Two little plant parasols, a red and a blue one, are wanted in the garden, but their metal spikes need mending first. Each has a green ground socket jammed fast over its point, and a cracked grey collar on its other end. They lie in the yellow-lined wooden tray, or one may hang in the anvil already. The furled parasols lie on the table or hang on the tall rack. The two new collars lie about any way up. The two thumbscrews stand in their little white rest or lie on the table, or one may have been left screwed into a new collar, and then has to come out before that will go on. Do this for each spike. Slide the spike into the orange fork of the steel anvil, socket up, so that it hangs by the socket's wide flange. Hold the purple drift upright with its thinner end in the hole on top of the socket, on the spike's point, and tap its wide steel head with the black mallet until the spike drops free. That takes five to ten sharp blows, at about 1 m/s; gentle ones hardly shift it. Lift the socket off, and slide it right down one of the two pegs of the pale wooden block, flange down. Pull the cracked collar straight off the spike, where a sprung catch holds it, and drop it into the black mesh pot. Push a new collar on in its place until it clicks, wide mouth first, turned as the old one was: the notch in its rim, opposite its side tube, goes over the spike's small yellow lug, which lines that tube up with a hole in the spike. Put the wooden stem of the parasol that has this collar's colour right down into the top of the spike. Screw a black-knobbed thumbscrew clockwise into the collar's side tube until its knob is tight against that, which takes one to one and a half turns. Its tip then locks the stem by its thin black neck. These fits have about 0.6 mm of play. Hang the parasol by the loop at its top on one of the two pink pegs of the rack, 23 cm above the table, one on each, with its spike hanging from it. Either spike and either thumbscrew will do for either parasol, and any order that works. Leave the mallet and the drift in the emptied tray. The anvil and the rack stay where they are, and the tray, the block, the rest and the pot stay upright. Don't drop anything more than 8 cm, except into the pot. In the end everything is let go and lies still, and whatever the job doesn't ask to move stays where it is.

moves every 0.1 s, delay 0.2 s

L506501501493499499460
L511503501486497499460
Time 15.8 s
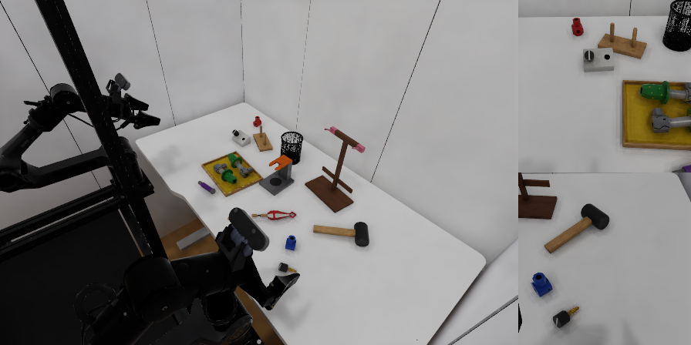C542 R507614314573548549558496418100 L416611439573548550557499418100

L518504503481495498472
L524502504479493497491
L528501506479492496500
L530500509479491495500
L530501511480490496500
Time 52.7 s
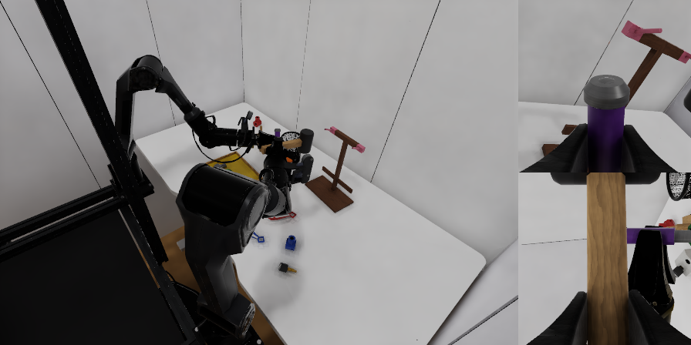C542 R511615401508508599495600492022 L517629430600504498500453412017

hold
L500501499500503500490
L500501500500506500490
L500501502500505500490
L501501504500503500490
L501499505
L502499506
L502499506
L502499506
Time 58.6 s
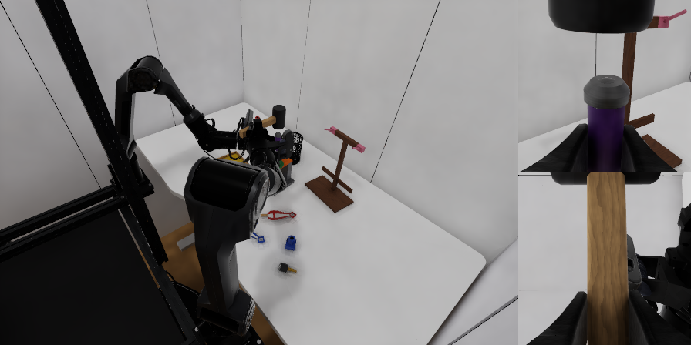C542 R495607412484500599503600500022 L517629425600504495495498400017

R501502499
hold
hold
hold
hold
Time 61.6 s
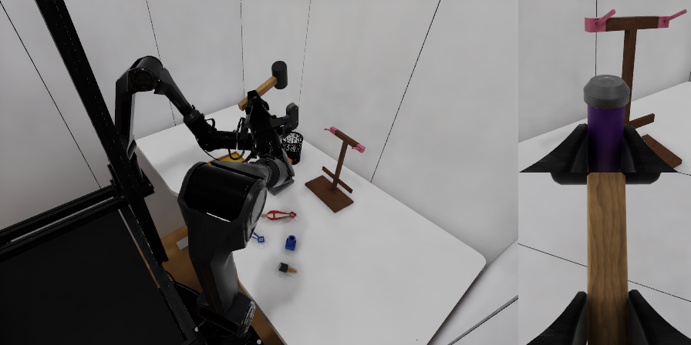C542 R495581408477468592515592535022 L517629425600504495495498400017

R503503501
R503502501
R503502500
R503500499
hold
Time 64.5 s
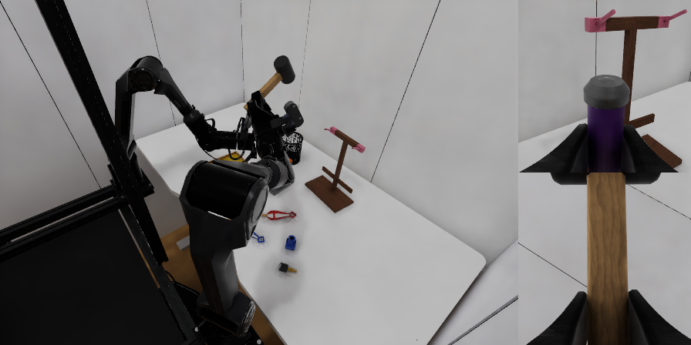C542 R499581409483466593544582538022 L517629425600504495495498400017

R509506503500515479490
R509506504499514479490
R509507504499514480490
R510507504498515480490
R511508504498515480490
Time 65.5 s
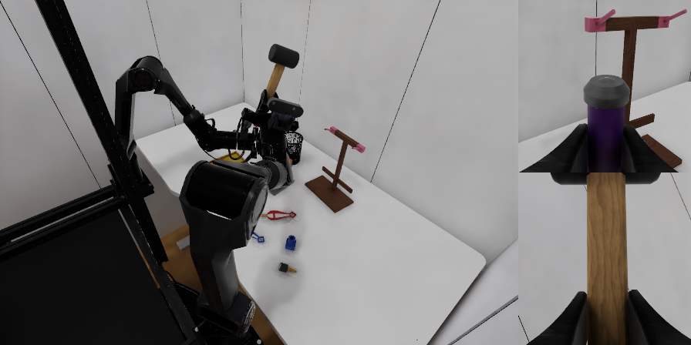C542 R506579409496462592592534518022 L517629425600504495495498400017

R513515506493515482490
R512515506492515482490
R512516507492515483490
R513517508491515483490
R513518508490515484490
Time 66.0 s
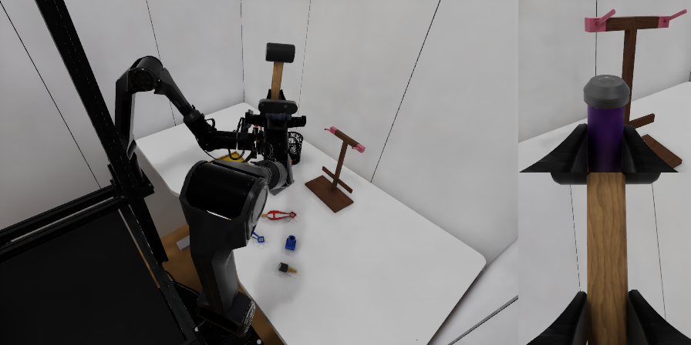C542 R510578408503460591600504499022 L517629425600504495495498400017

R513519508490514484490
R513520509489514484490
R513521509489514485490
R514521509489515485490
R514520508488515485490
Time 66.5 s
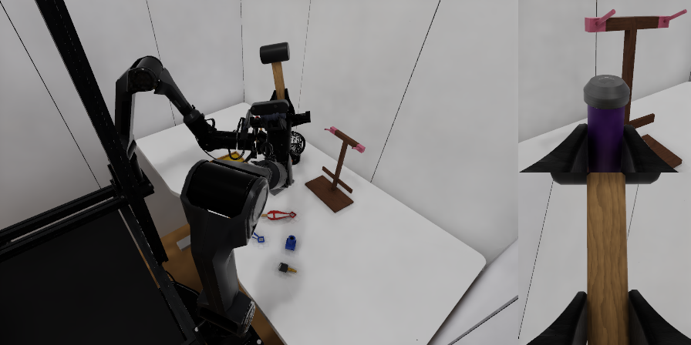C542 R514578408509459591594474479022 L517629425600504495495498400017

R513519508488514485490
R512519508488513485490
R512520508487513486490
R513520508487514486490
R514519508487514486490
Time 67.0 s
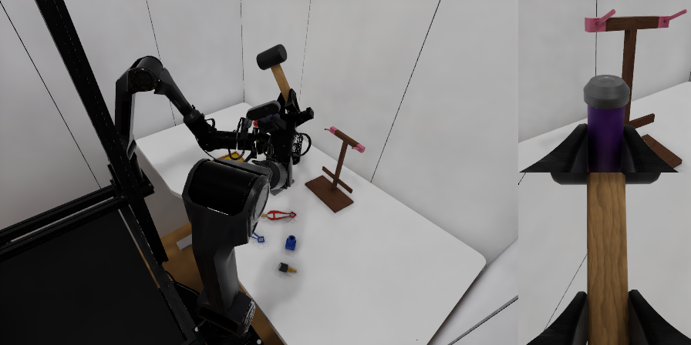C542 R518578408515458590578450463022 L517629425600504495495498400017

R514519508487514487490
R514518507487514487490
R514516506487514487490
R514515506487513487490
R513514506487513488490
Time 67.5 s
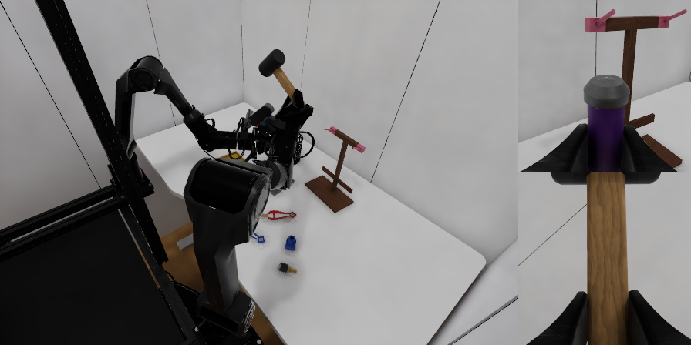C542 R523579407523458588547426452022 L517629425600504495495498400017

R513512505487513488490
R513511505488512490490
R511511505489508495490
R511508504489509494490
R512505503489510492490
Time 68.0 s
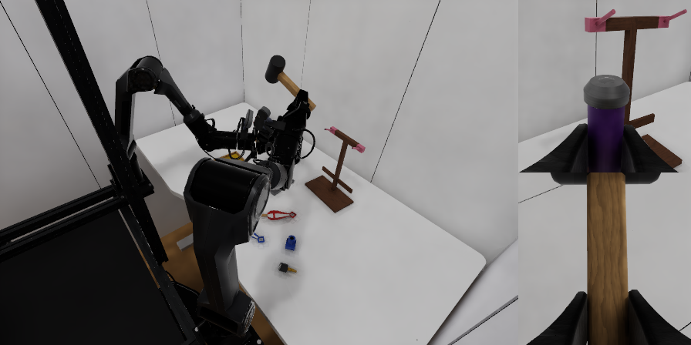C542 R527579406530458586516414452022 L517629425600504495495498400017

R510505503491508495490
R508505503493504500490
R506506504494501504490
R504506505495499506490
R503507505495498507490
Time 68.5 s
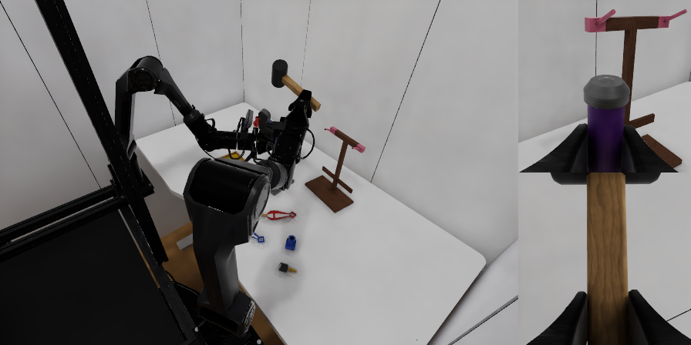C542 R529578405534458584496410457022 L517629425600504495495498400017

R503507506495498507490
R503507506495498507490
R503508505495498507490
R503508504496498506490
R502507503497499504490
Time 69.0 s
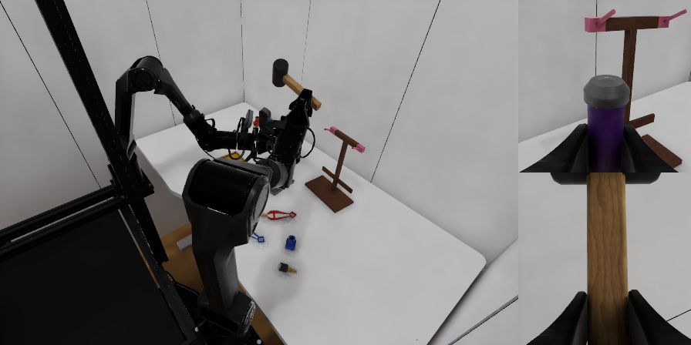C542 R529578405534460585498409458022 L517629425600504495495498400017

R501504503
R499502502
hold
hold
hold
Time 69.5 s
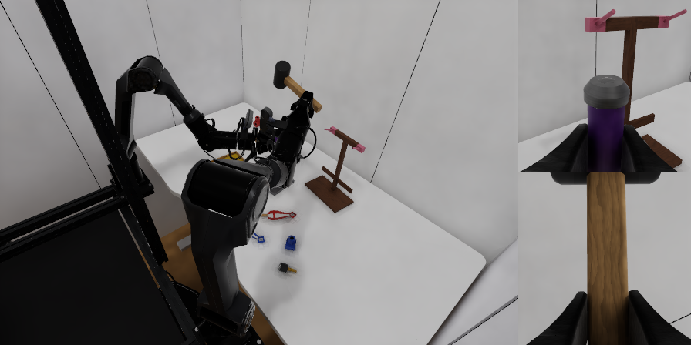C542 R530580406535464586502408461022 L517629425600504495495498400017

R503557510480501497490
R504663509443498493490
R503654507447498494490
R499613500461498496490
R493601486465496497490
R494583486471496496490
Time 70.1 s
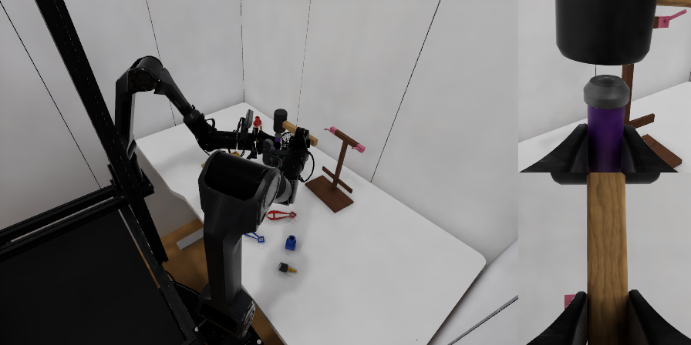C542 R532610408534495594498400496022 L517629425600504495495498400017

R494577487472497497490
R494574487473498499490
R494575487473498499490
R494575487473498499490
R494574487473498500490
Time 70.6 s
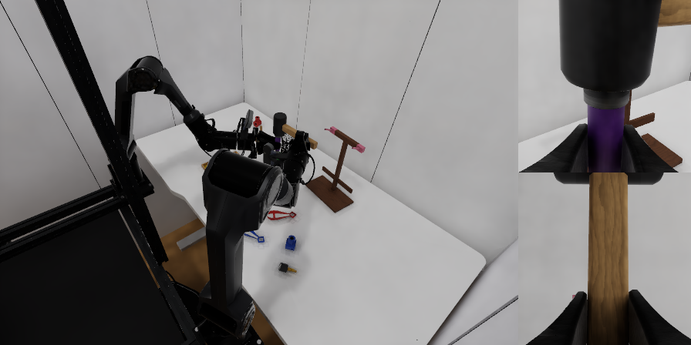C542 R532612408532496595496400498022 L517629425600504495495499400017

R494575488473498500490
R494575487473499500490
R494575488473499500490
R497520498492501501490
R496415500528503505490
R492367489545502508490
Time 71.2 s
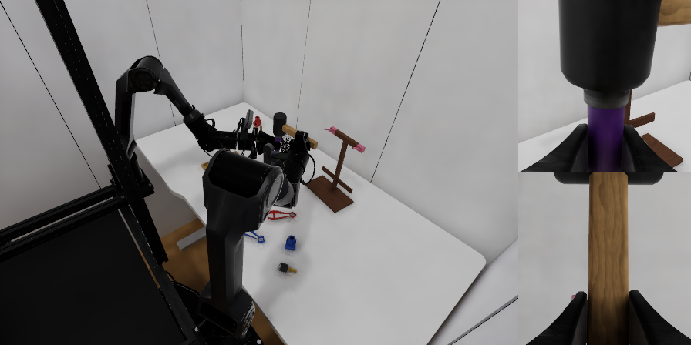C542 R532612408532496595495400497022 L517629425600504495495499400017

R494387488539501507490
R496428487526500503490
R498478493509499501490
R499505501
R499508502
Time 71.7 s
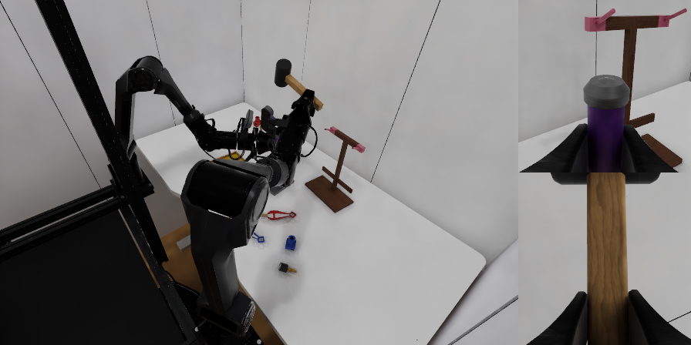C542 R531579406536463586501408460022 L517629425600504495495499400017

R498508502
R499508502
R499507501
R499505501
R500502500
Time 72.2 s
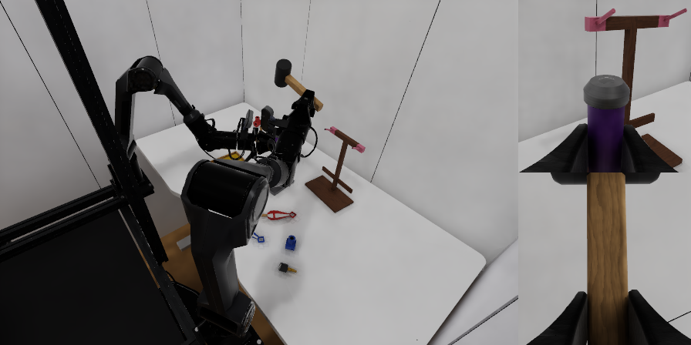C542 R531579406536463586501408460022 L517629425600504495495499400017

hold
hold
R503556510481501498490
R503660509445499494490
R502648506449498494490
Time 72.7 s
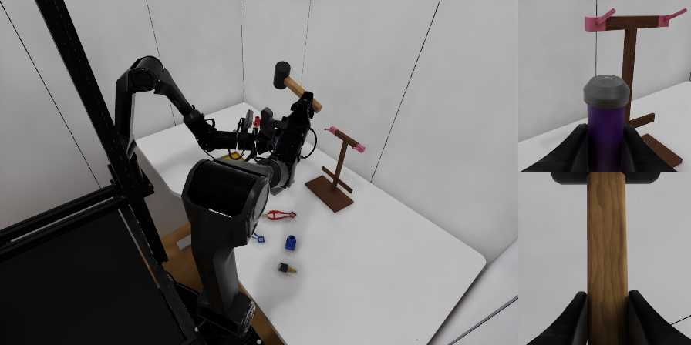C542 R530581406535465587502407462022 L517629425600504495495499400017

R496655489445495494490
R495585487469496496490
R496572488473497496490
R496569489474498497490
R496569489474499498490
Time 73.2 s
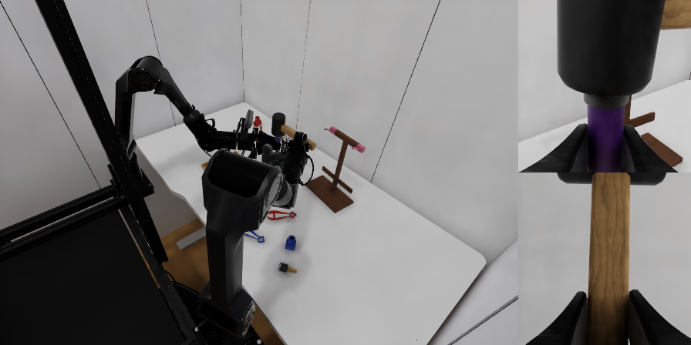C542 R531613408531497595497400498023 L517629425600504495495499400017

R496569489474499498490
R496569489474499498490
R496569489474499498490
R496569489474499499490
R496570489474499499490
R500515499492502500490
R500410500528504504490
R498363489545503508490
R498383488539502506490
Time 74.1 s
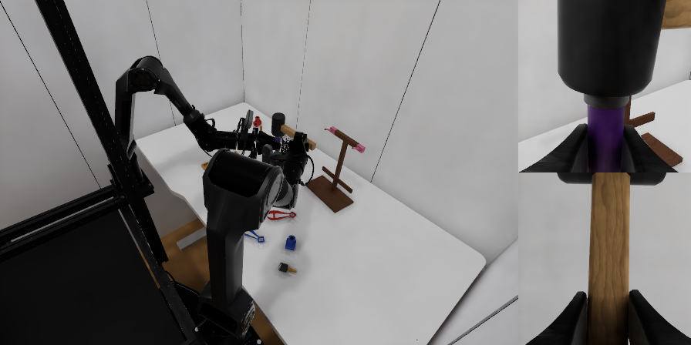C542 R531612408531496595497400497022 L517629425600504495495499400017

R499421487528501503490
R500467492512501500490
R500492498
R500496500
R500495500
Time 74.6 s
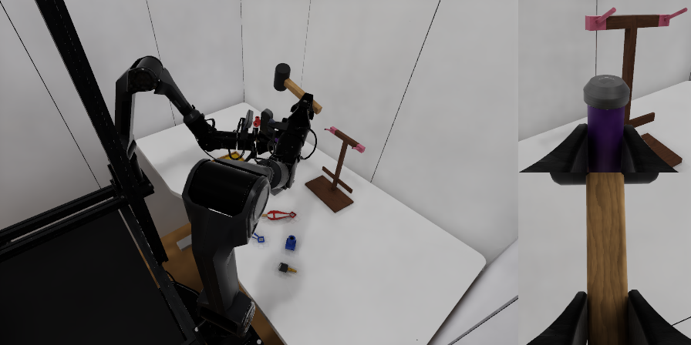C542 R530581406535465587502407462022 L517629425600504495495498400017

R500496499
R500496499
R500496500
R500496500
R500497500
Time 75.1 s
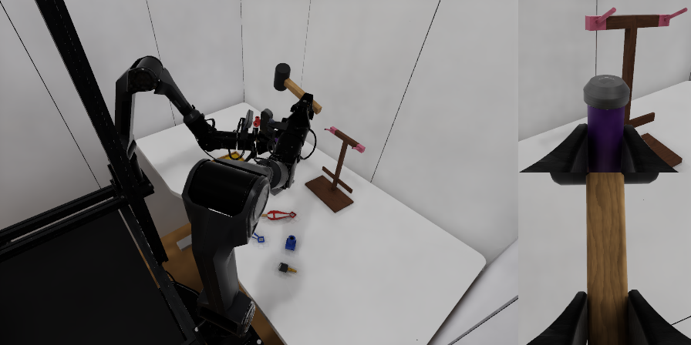C542 R530581406535465587501407462022 L517629425600504495495498400017

R500498500
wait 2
R503555509481500498490
R503660508445498494490
R502651506448498495490
R499611499462498497490
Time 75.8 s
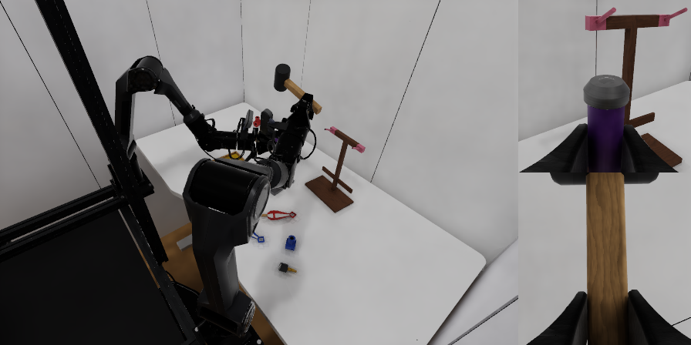C542 R531586407535470589500405468022 L517629425600504495495498400017

R494601486465496499490
R495582486471496498490
R495577486473497499490
R495574487474498500490
R495574487473499501490
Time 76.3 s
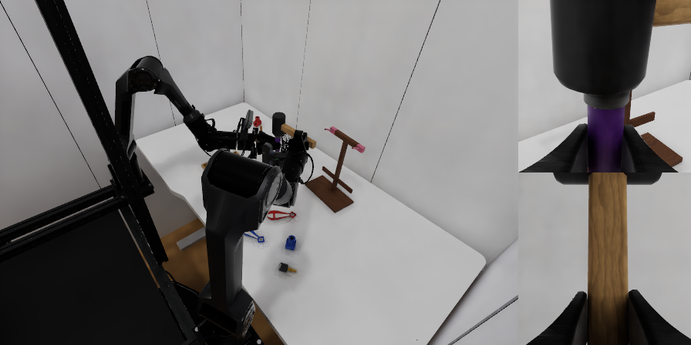C542 R531612408532497595495400498022 L517629425600504495495499400017

R495574487473499501490
R495574487473499501490
R495574487473499501490
R495574487473499501490
R495574487473499501490
R499520497492501502490
R499415498528503506490
R496367487545502509490
R497387487539501508490
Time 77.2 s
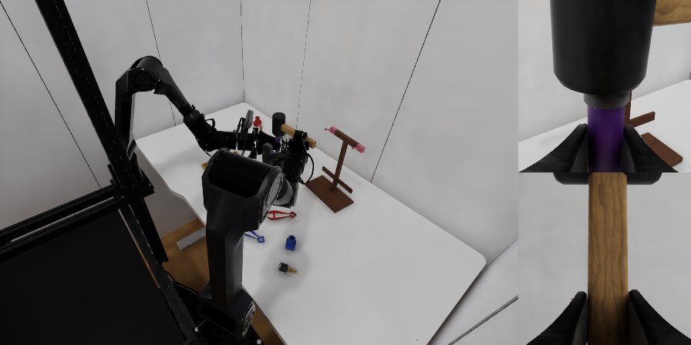C542 R531611409532496595495400497022 L517629425600504495495499400017

R498429487526500505490
R499479493509500502490
R500506500
R500509501
R500510501
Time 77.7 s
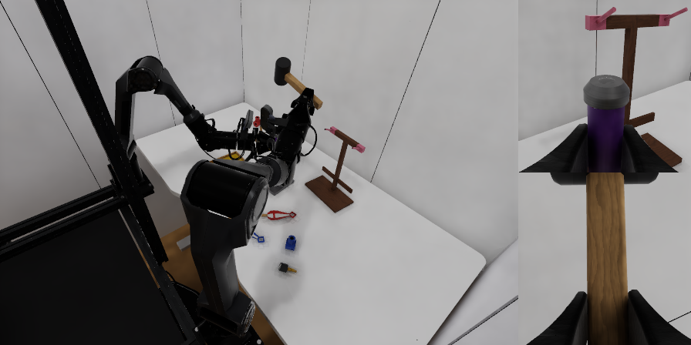C542 R530578406535462586500409459022 L517629425600504495495498400017

R501509501
R501507501
R500504501
hold
hold
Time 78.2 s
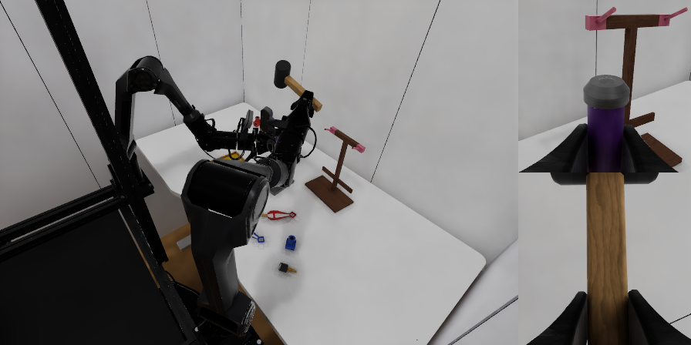C542 R530580406535464586501408461022 L517629425600504495495498400017

hold
R503556509481500498490
R503661509445498494490
R502648506449498494490
R496655489445495495490
R495586487469495497490
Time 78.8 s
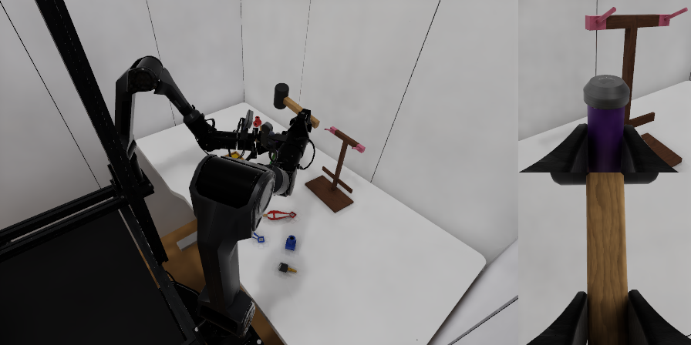C542 R531603408534487593499401487022 L517629425600504495495498400017

R495566489475497497490 L500492500
R496562490477498498490 L501489501499500497490
R496562490477498499490 L501490501499500497490
R496561490477498499490 L500490501499500497490
R496561490477499499490 L500491501499500497490
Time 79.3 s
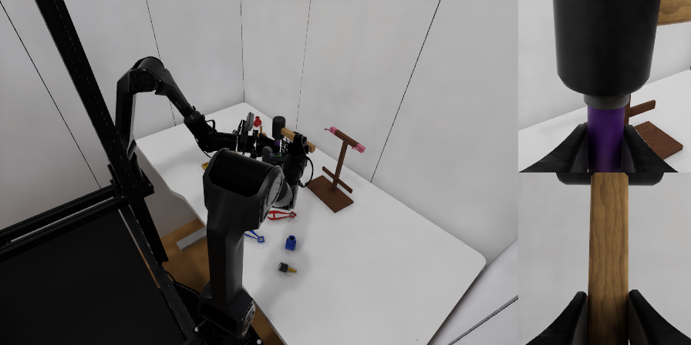C542 R531615408532499595496400500022 L517632425600508495495499400017

R496562490477499499490 L500491501
R496562490477499499490 L500491500
R496561490477499499490 L501492500
R496561490476499499490 L501492500
R496562490476499499490 L501492500
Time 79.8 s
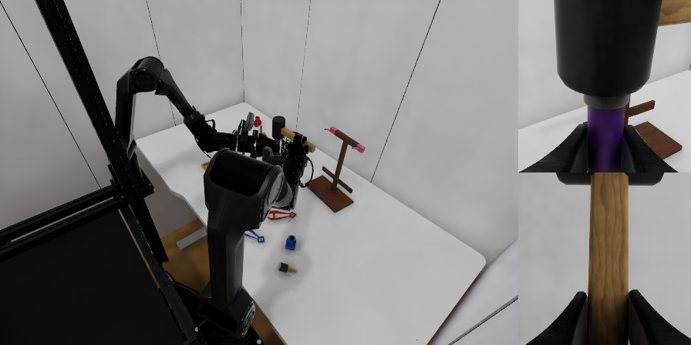C542 R531615408531499595496400500022 L516632425600508495495498400017

R496562490476499499490 L500493500
R499517499492501500490 L500493500
R501431503521503503490 L501493500
R499392497535503506490 L501494500
R500409496530502505490 L501496500
R501437494521501503490 L500512500501500504490
R500471496510500500490 L500519500501500506490
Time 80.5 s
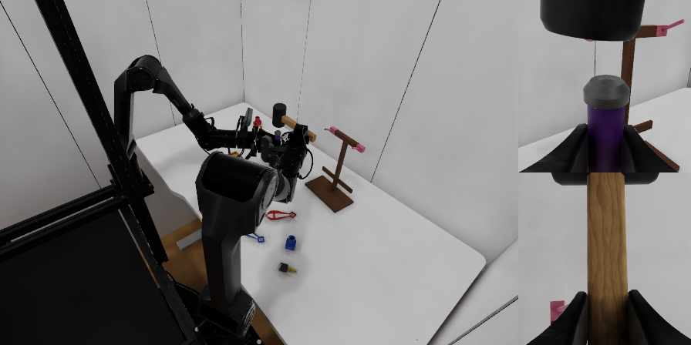C542 R531602409534487593499401486022 L517626425600501495495498400017

R500489499504500500490 L500518500501500506490
R499491499503500500490 L499516500501500505490
R499491499503500500490 L499511500500500504490
R500491499 L499508500500500503490
R500492499 L499508500
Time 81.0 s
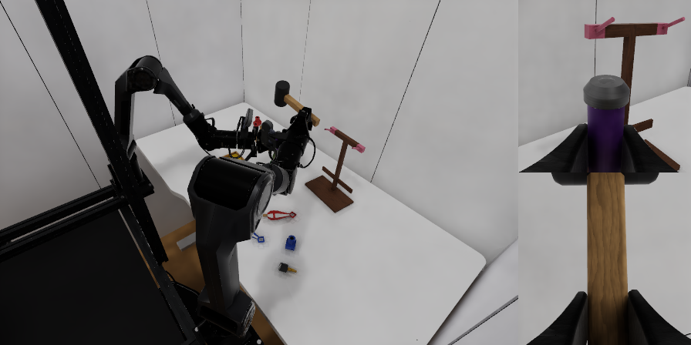C542 R531592408535477591501403475022 L517628425600502495495498400017

R500493499 L499508500
R500494499 L499507500
R500495499 L499507500
R500497500 L499507500
L499506500
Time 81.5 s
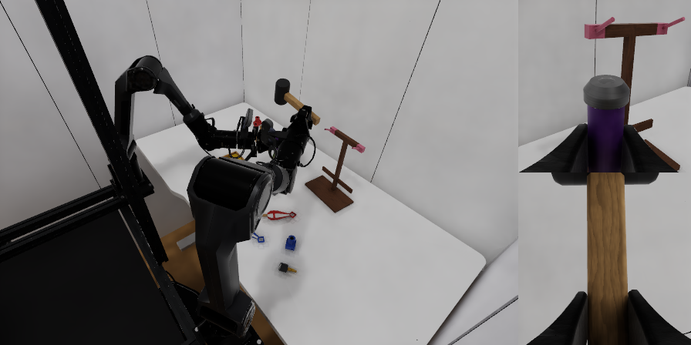C542 R531591408535475590501404473022 L517628425600502495495498400017

L499506500
L499505500
L499505500
L499505500
L499504500
R505509493500501506490 L500496499500500499490
R510517486501502513490 L501489498499500497490
R512521484501502516490 L500483498
R513522483500503516490 L500478499
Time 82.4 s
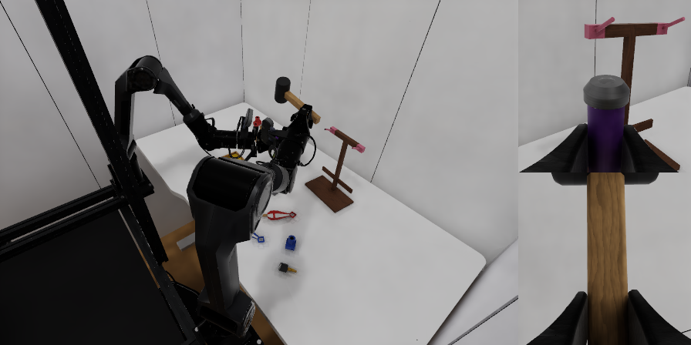C542 R531590407536475590503404472022 L517628425600502495495498400017

R512519485500503514490 L500472499499500498490
R511517486500503512490 L501468499500500496490
R512518487499503512490 L500459502501499497490
R513519486499503513490 L499451506502498496490
R513519486499503513490 L496461515505496500490
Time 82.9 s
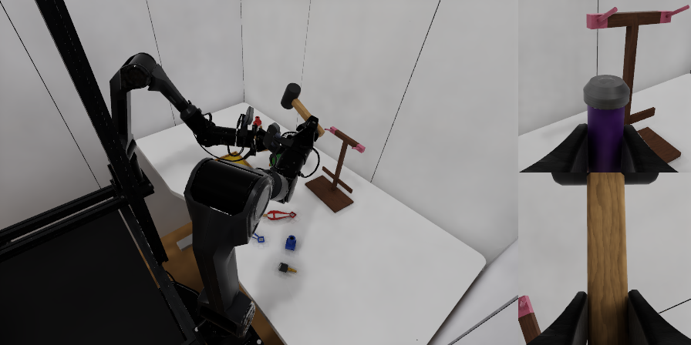C542 R535596402543479588521408468022 L516628425599510496496498400017

R512519487498503512490 L492474522508494503490
R513520487497503513490 L489488527511493507490
R514521487496503513490 L486494529512494509490
R511519490496502510490 L491489521508495504490
R510519490496502509490 L490489522509496504490
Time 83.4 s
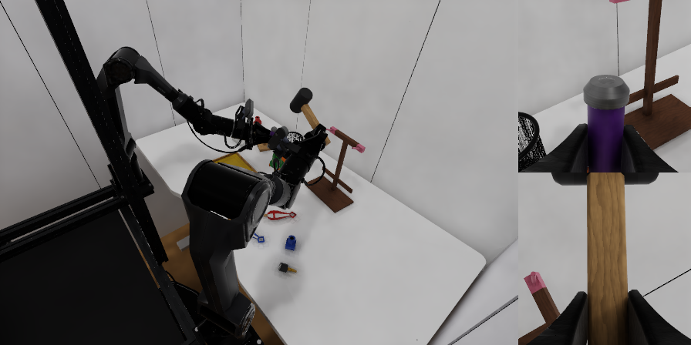C542 R539599398549483586532412465022 L512628431597526502500506400017

R509518490496503509490 L488491525511497505490
R506516492496502507490 L492486520509498501490
R508518490496503509490 L490488521510498503490
R510521487496503511490 L488490523512499505490
R509519488496503509490 L492486518510500502490
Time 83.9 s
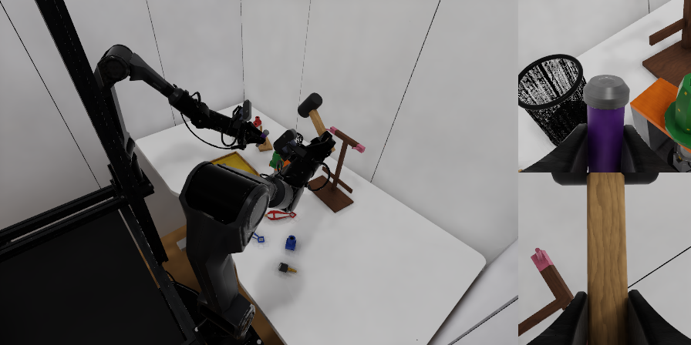C542 R543602394553490584542417464022 L504637441587547511501521402017

R509519488496503509490 L490489520511500504490
R508519488496503509490 L486491522512501506490
R506517490496503507490 L492487517510501502490
R507520488496503509490 L489489517510502504490
R508522485495504511490 L485492519511503506490
